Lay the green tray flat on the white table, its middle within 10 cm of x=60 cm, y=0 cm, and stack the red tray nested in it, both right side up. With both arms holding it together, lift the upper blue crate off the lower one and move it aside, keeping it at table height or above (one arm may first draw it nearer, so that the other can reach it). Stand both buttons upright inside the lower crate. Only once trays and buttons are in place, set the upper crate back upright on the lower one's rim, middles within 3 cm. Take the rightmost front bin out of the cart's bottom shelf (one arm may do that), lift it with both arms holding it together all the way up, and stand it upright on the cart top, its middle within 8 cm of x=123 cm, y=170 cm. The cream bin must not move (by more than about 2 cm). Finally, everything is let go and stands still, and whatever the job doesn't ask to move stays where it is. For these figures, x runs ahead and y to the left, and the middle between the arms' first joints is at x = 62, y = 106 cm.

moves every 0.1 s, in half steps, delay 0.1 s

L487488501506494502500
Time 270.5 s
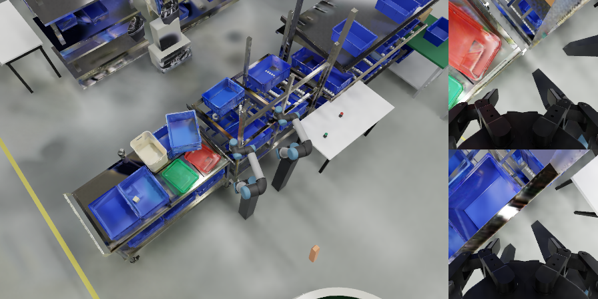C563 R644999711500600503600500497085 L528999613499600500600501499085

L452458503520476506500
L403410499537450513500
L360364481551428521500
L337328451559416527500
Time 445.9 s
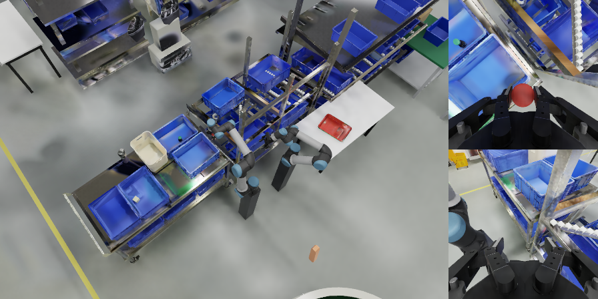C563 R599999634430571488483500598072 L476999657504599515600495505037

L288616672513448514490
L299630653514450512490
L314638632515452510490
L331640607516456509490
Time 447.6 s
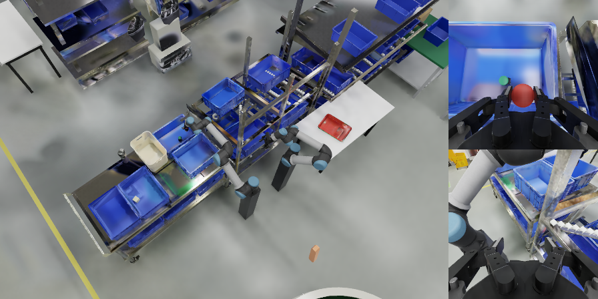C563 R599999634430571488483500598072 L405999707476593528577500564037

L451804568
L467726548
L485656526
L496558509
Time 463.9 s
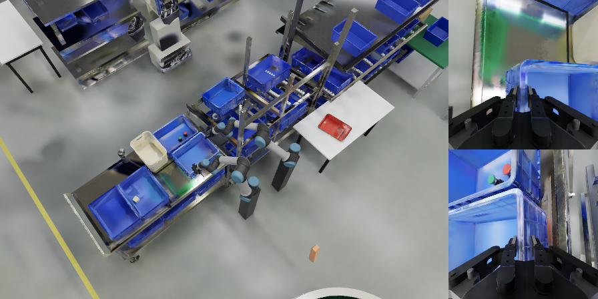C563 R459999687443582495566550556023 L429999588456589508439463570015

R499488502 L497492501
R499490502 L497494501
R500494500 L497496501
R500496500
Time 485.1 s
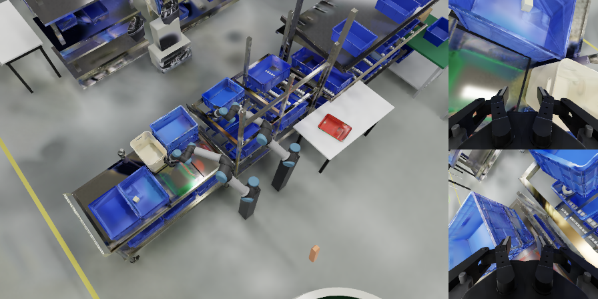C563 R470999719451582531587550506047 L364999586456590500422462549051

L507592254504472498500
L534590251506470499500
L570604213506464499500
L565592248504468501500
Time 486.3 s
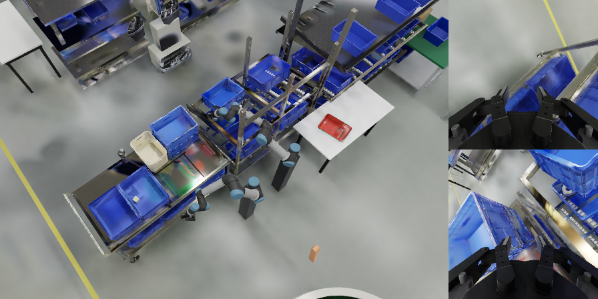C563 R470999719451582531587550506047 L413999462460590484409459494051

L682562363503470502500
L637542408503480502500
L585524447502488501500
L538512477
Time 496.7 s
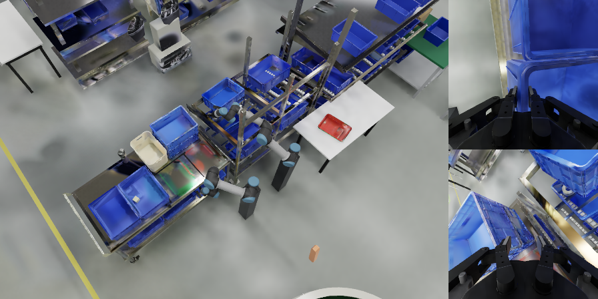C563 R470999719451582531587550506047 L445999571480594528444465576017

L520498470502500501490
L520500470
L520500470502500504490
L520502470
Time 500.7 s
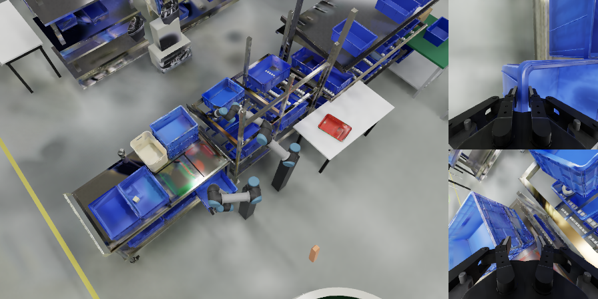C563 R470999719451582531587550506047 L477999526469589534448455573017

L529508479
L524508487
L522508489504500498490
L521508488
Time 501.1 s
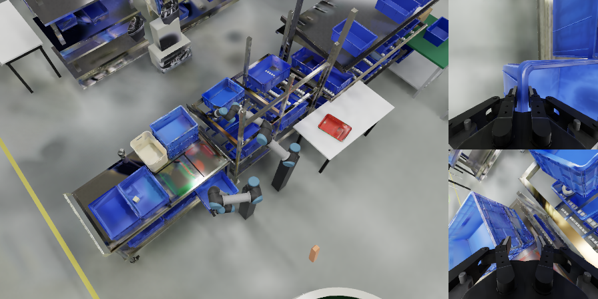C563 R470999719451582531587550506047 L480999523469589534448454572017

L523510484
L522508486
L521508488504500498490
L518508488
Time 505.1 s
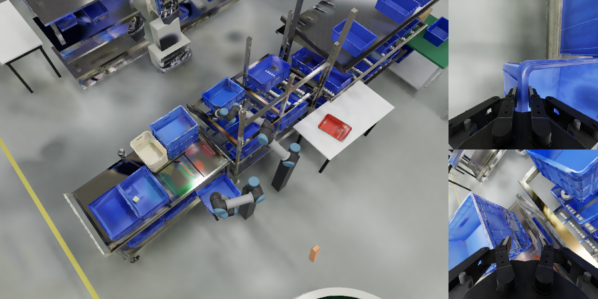C563 R474999722452580535587548511047 L488999514470588537448452570017

R557502534521498495500
R568504535525498493500
R581508534526498491500
R593512530528498491500
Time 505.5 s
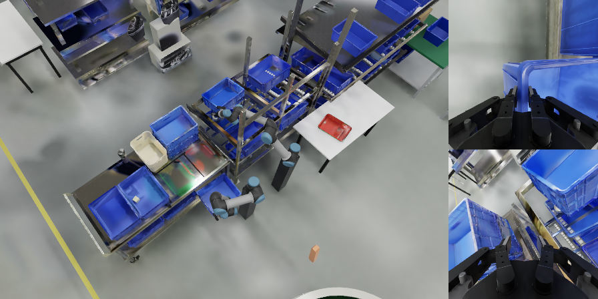C563 R485999727455577546589541519047 L488999514470588537448452570017

R607514528528498491500
R618516523530498489500
R630518517529498486500
R638522508529500486500
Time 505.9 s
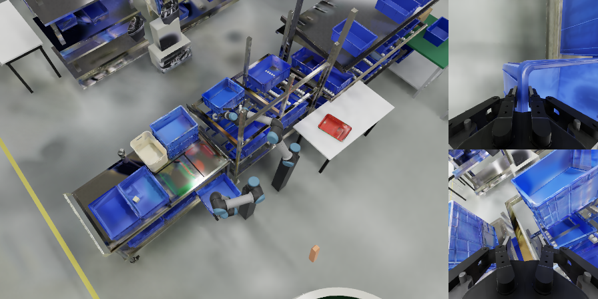C563 R506999731459570559591530527047 L488999514470588537448452570017

R647524502529502486500
R650526497526502487500
R651526493525502485500
R650524487523502484500
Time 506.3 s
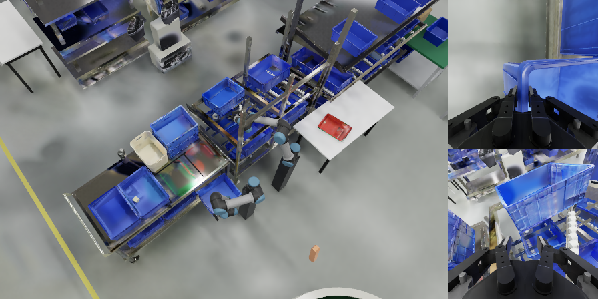C563 R532999730466563570594517530047 L488999514470588537448452570017

R645524484522502486500
R637522481519504486500
R626522480516504487500
R610516481514504490500
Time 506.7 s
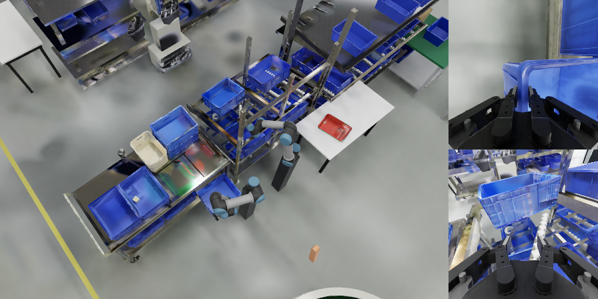C563 R558999726473556578595504530047 L488999514470588537448452570017

R591514485511502491500
R567510488509502494500
R542506492505502496500
R520500499
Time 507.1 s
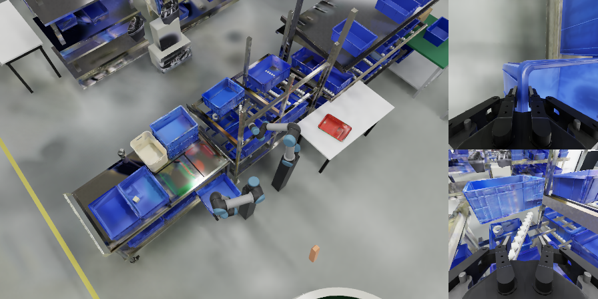C563 R571999724476553582596498529047 L488999514470588537448452570017

R506498502
R503498502
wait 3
R498500479499494497500
R491506418501480488500
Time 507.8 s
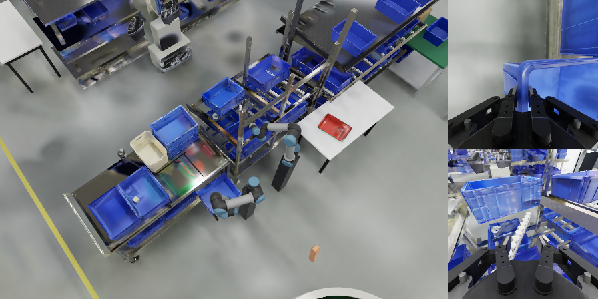C563 R572999723476553582596498529047 L488999514470588537448452570017

R492514336503460478500
R504524266506444467500
R528532228510430461500
R557538221514426459500
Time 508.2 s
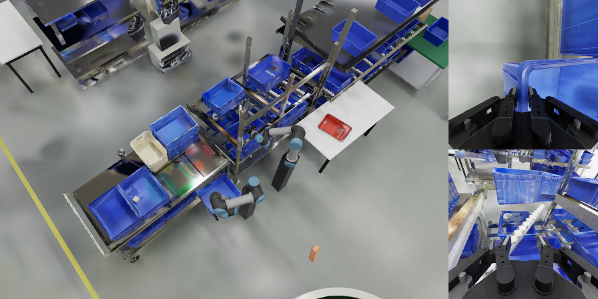C563 R572999686461556573580481557047 L488999514470588537448452570017

R584542242516424460500
R596542284517432465500
R590536338515444474500
R561526401511464484500
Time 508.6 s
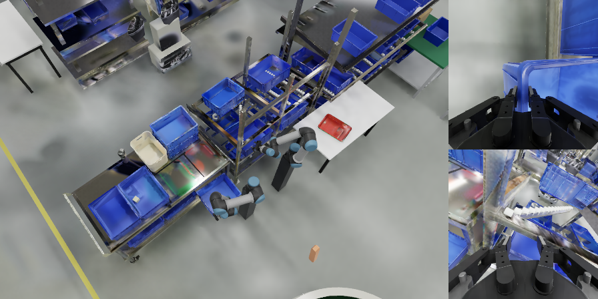C563 R588999645445560558542459581047 L488999514470588537448452570017

R530512457506484492500
R507504490
hold
hold
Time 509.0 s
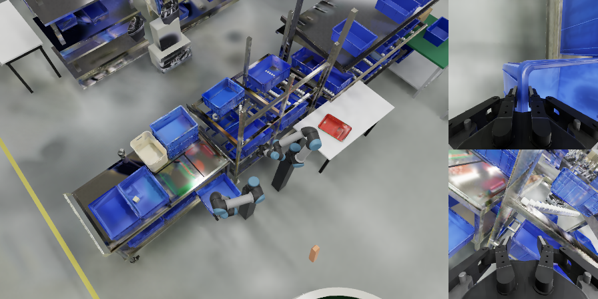C563 R592999640443560556535456583047 L488999514470588537448452570017

hold
R497502498
R483508493494500501500
R462518488491502503500
R439530482485504507500
R419542476483508507500
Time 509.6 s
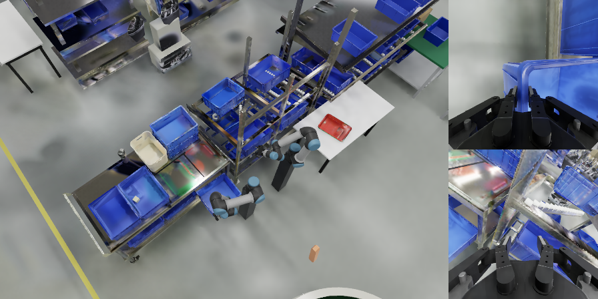C563 R586999638443562553536460584047 L488999514470588537448452570017

R403556472477508508500
R391572468472510509500
R382592467469510510500
R377610463466512511500
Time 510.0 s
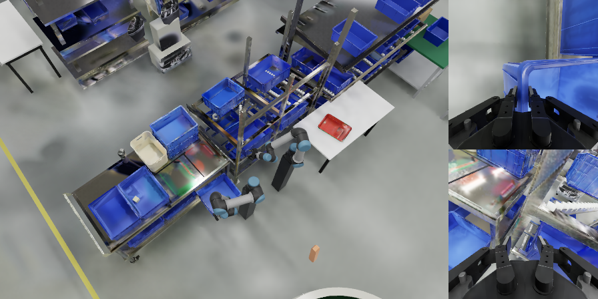C563 R567999632442567546543477587047 L488999514470588537448452570017

R374630464466514511500
R377650463464514509500
R384668464463516508500
R395684466461516507500
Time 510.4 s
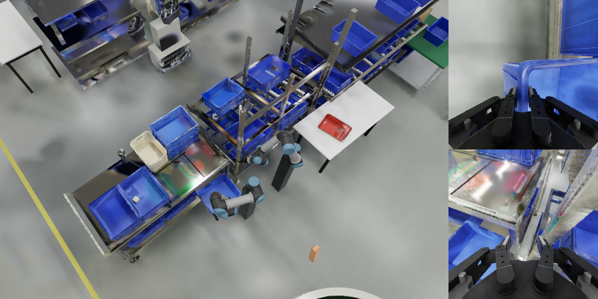C563 R545999624441573535551500586047 L488999514470588537448452570017

R411696467461518507500
R426706470461518507500
R444708471462518505500
R461708475463518504500
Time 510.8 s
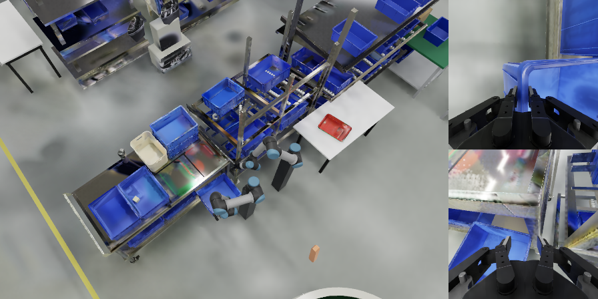C563 R530999618441577523559523577047 L488999514470588537448452570017

R482702477466516503500
R496694481467516502500
R510678482470514501500
R517660485473514501500
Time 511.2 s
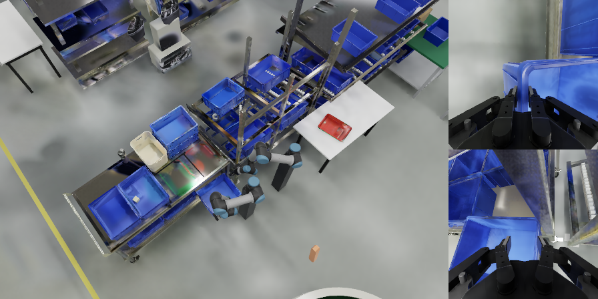C563 R528999614442580512566538565047 L488999514470588537448452570017

R522636489477512501500
R523610492481510499500
R521582495486508500500
R514550497491504499500
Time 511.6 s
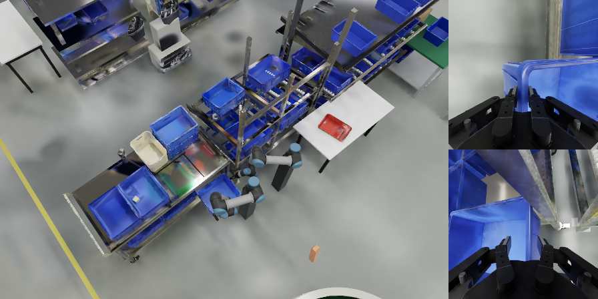C563 R532999611442581506570546555047 L488999514470588537448452570017

R506522502
R501506503
R501504503
hold
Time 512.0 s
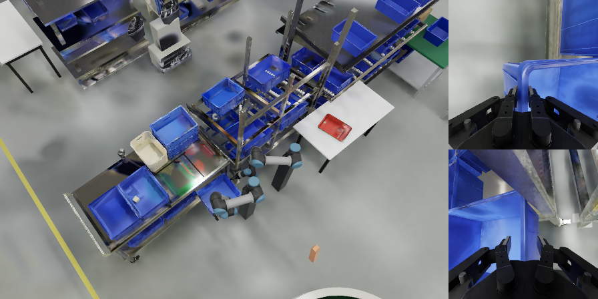C563 R533999611442582505570547554047 L488999514470588537448452570017

hold
hold
hold
R493510500
R486518500
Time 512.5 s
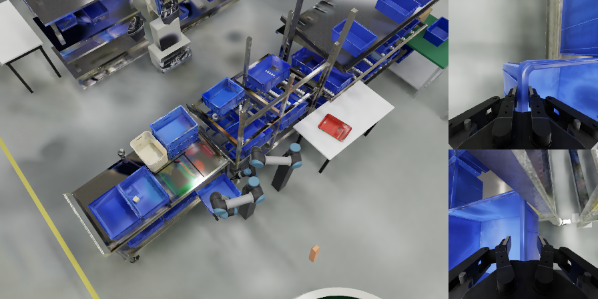C563 R533999611442582505570547554047 L488999514470588537448452570017

R482524502
R489516502
R490516500
R490516500
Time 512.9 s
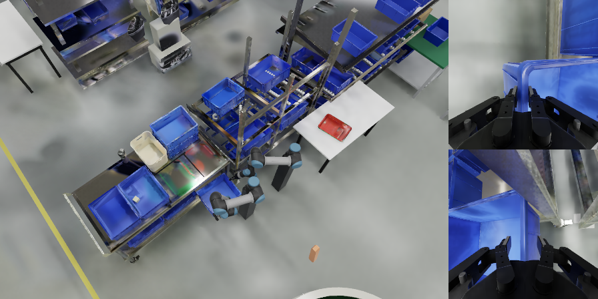C563 R530999612442581505570547554047 L488999514470588537448452570017

R487520501
R490518500
R491516499
R493514500500500500496
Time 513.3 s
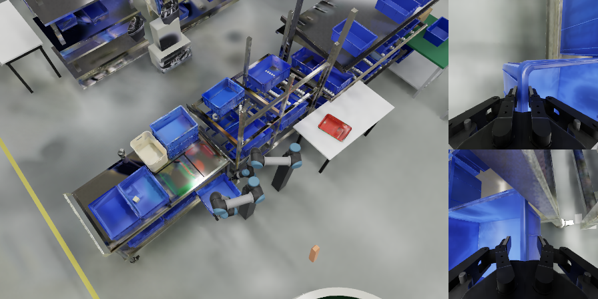C563 R528999612442581505570547553047 L488999514470588537448452570017

R493512500
R493512500
R493512500
R494512501
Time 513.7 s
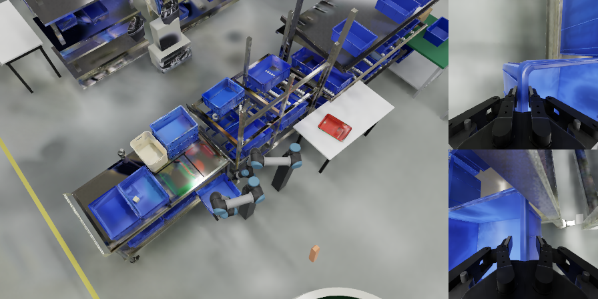C563 R526999612442581505570547553043 L488999514470588537448452570017

R497510501
R497508501
R497508501
R496508499
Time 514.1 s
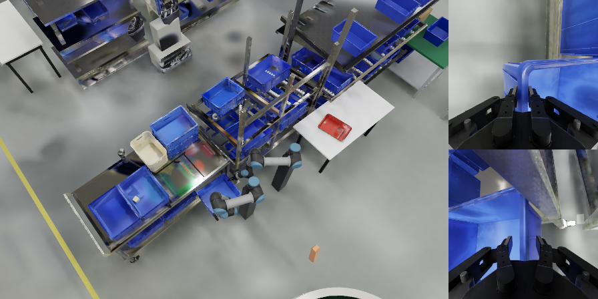C563 R525999612442581505570547553043 L488999514470588537448452570017

R497506501
R497506501
R498506499
R498506499
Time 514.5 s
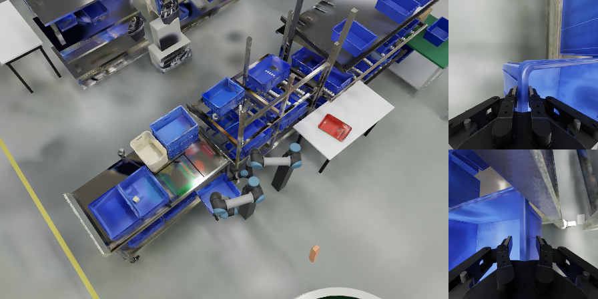C563 R525999612442581505570547553043 L488999514470588537448452570017

R498506499
R500506500
R498506499
hold
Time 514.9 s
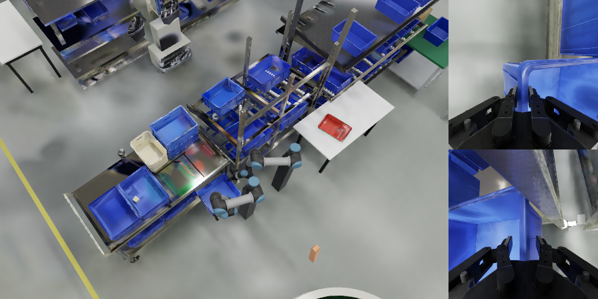C563 R524999612442581505570547553043 L488999514470588537448452570017

hold
R500502500500500500460
R500504500500500500460
R500502500500500500460
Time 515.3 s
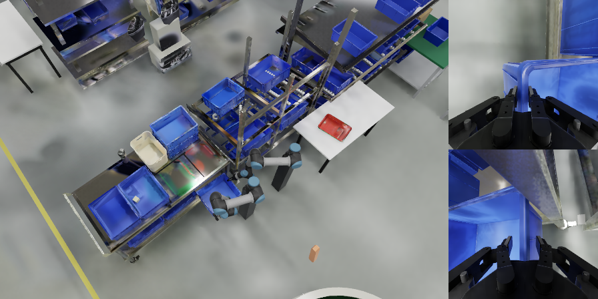C563 R524999612442581505570547553028 L488999514470588537448452570017

R500500500500500500472
R503496499500500500483
R498496499500500500483
R500494500500500500483
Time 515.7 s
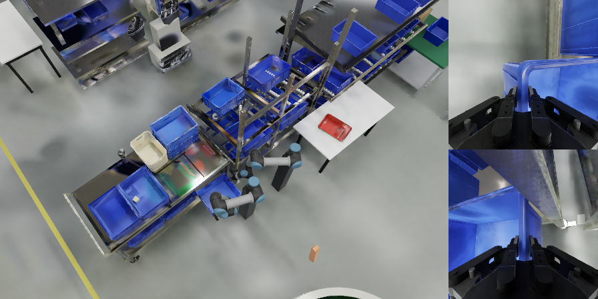C563 R524999612442581505570547553017 L488999514470588537448452570017

R497492501
R498492499
R497492501
R496492499
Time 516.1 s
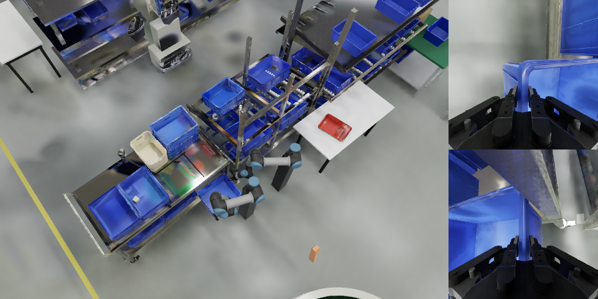C563 R525999612443582505571547553017 L488999514470588537448452570017

R496492499
R496492499
R494492501
R496492499
R496494499
R497496501
R497496501
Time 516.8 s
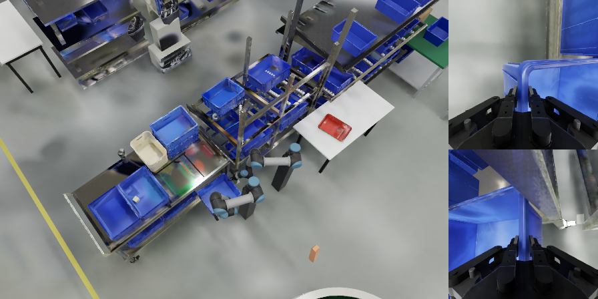C563 R525999612442582505570547553017 L488999514470588537447452570017

R497496501
R497480498 L498482499
R497462498 L497462498
R495448497 L497448498
R497446498 L497448498
R497436498 L497438498
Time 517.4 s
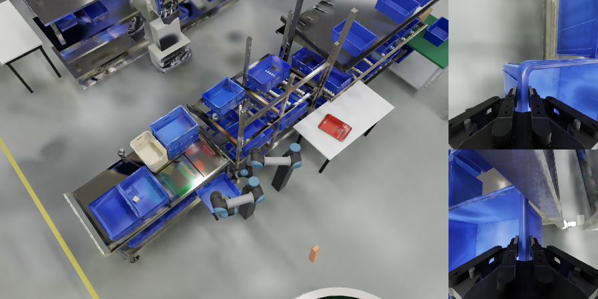C563 R524999612442581505570547553017 L487999513470588537448452570017

R494426498 L497426498
R492412497 L495412497
R492406497 L495406497
R494402498 L496402499
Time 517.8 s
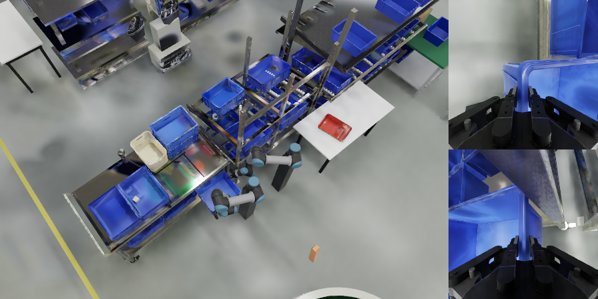C563 R523999611442581505570547553017 L486999513470588537447452570017

R493402500 L496402499
R493402500 L497402498
R493402500 L497402498
R487412491 L488412492
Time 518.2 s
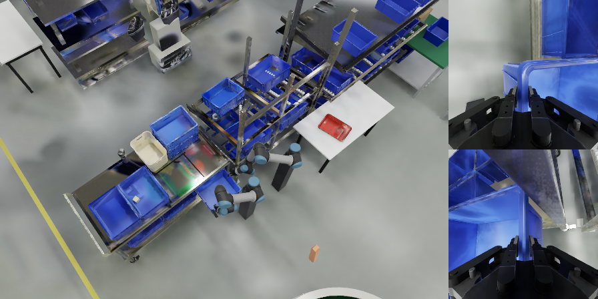C563 R522999611442581505570547553017 L486999513470588537447452570017

R481422485 L480422484
R479454478 L476452478
R480476476 L476474478
R480494476 L476492478
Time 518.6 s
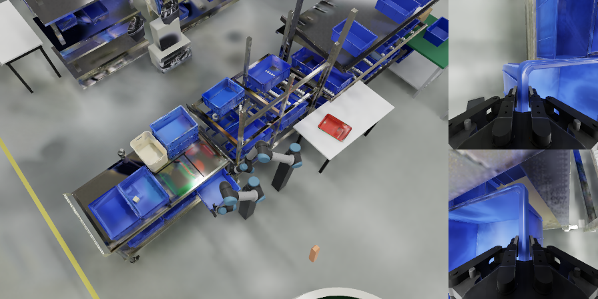C563 R518999608442581505570547553017 L482999510470588538447452570017

R480494476 L476492478
R482494480 L476492481502502501490
R483498479500502500490 L476494481
R482500477 L476496478
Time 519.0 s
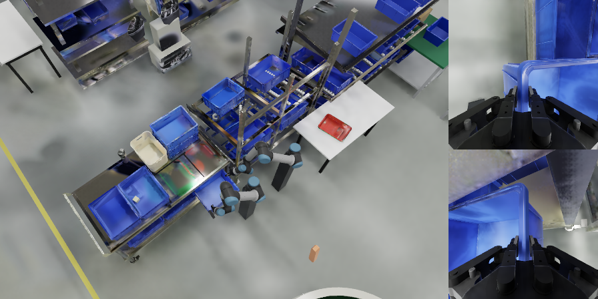C563 R515999604442581505570547553017 L478999506470587538448451570017

R480502476 L474496477499502502490
R481502475500502500490 L474496477
R481504475 L474496477
R483504479 L478498480
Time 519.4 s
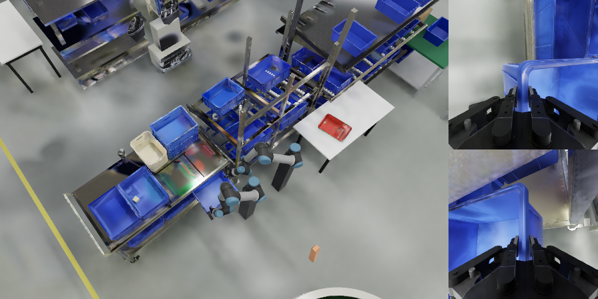C563 R511999600442581506571547552017 L473999502470587538449451571017

R484504477 L480496479
R485502475 L483496476
R483502471 L481496472
R483502471 L481496472
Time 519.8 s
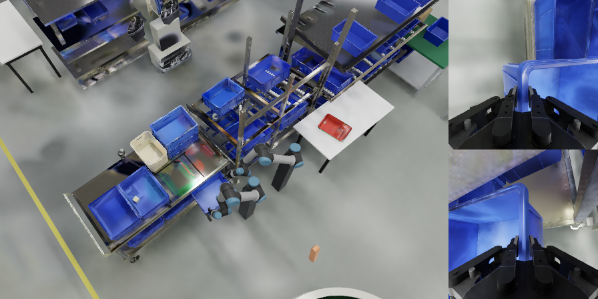C563 R508999595442581506571547552017 L470999498470587538449451571017

R483502471 L481494472
R491504482 L488496482
R494502484 L498492482
R498498482 L508490478
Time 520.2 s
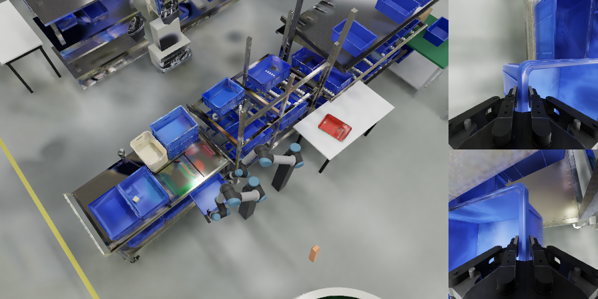C563 R506999592442581506571547552017 L467999494470587538449451571017

R495494475501496498490 L509486470500498500490
R495492475 L509488470500496500490
R495490475500494500490 L509486470
R498494482 L506490480500496500490
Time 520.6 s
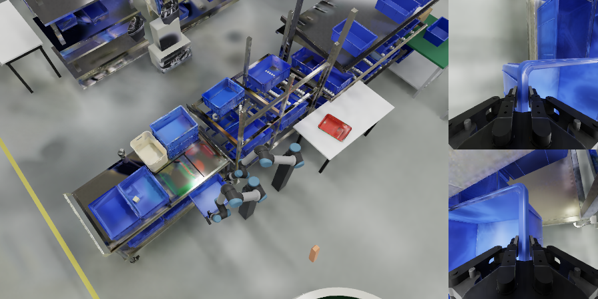C563 R505999587442582505570547554017 L470999489470587538447452570017

R500492486 L510488482
R502488487500498500490 L514486483500496500490
R503486482500496500490 L520484478500496500490
R503486485500494500490 L522486479500494500490
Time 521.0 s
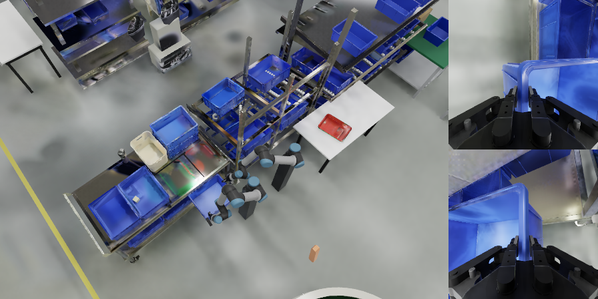C563 R506999585442582503569547555017 L472999485469587537446452568017

R504488483 L522486479
R506486485500494500490 L524484480500496500490
R504486483 L522484479500496500490
R502490490 L517490485
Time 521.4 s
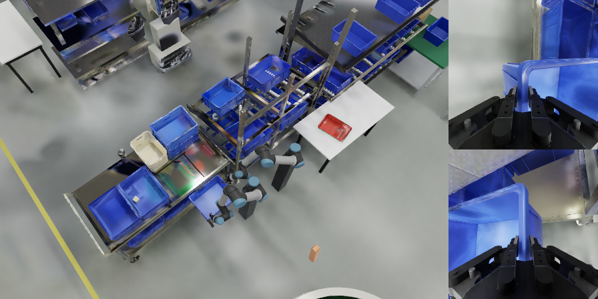C563 R507999582442581501567547558017 L476999482468587536443452567017

R506474480502494501490 L528472473500494500490
R509454470502490501490 L543454462500490500490
R509426472500490500490 L539426464499492502490
R507418483 L521416480
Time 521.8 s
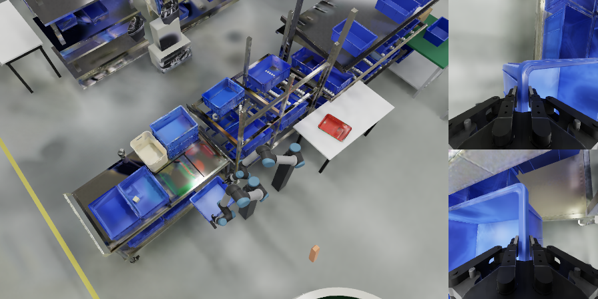C563 R508999577442581499564547561017 L482999476466587534440452564017

R503406495 L502404497
R501404498 L497402501
R500402500500502500490 L493400503
R500402500 L493400503
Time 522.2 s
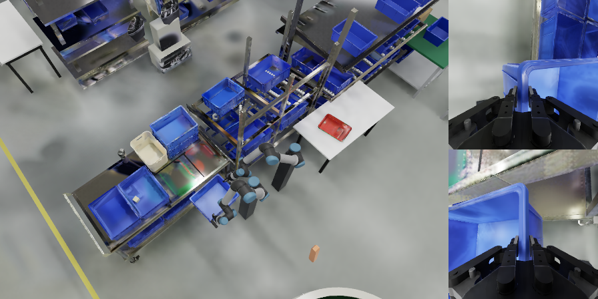C563 R508999577442581498564547561017 L482999475466587534441451564017

R502402501500504500490 L493400503500502500490
R502402501 L493400503
R503402499 L492400504500504500490
R500402500 L491400503
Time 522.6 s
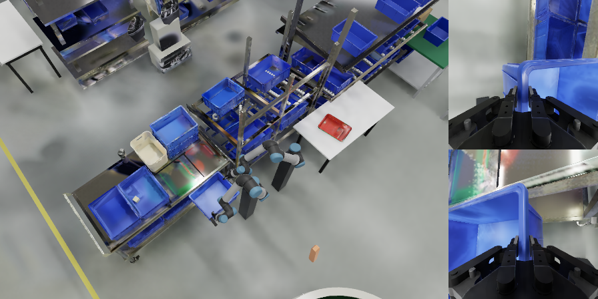C563 R508999577442581499565547560017 L481999476466587535441451564017

R500400500500502500490 L491398503
R500400500 L492398502500502500490
R500400500502504501490 L491398503
R500400500 L491398503499504502490
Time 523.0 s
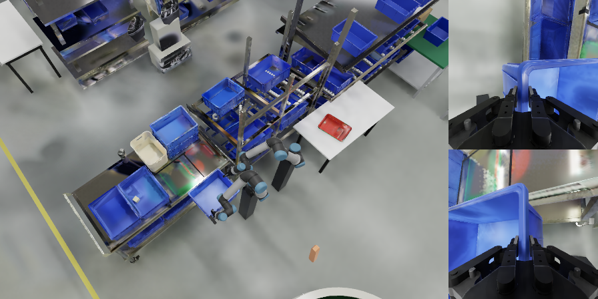C563 R509999577442582500566547559017 L480999476467587536442452565017

R499400502 L491398503
R500400500500502500490 L492398502
R500436500 L494434501
R499472502 L497470501
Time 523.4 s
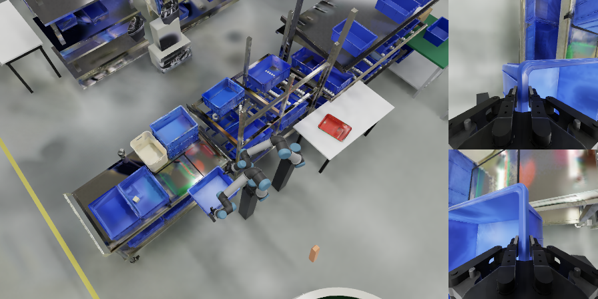C563 R509999577442581501566547558017 L479999476467587536443451566017

L497496501
L497496501
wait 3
R491498506 L489498505498502499490
R484498509500502500490 L479498510
R479500512 L471498514500504500490
